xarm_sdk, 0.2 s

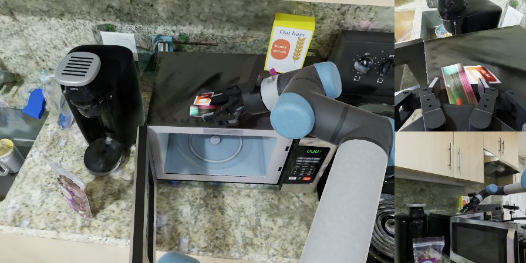R 677 -189 308, 46 68 -57, 82 -57 -1, 58. Camera 141 -5 920, 60 -16 -78, -26 -97 0
arm.set_servo_cartesian([676.5, -188.7, 307.7, -179.4, -55.1, 55.1])
arm.set_gripper_position(579)

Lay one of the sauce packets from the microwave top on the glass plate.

arm.set_servo_cartesian([676.9, -189.0, 305.1, -179.5, -55.2, 55.1])
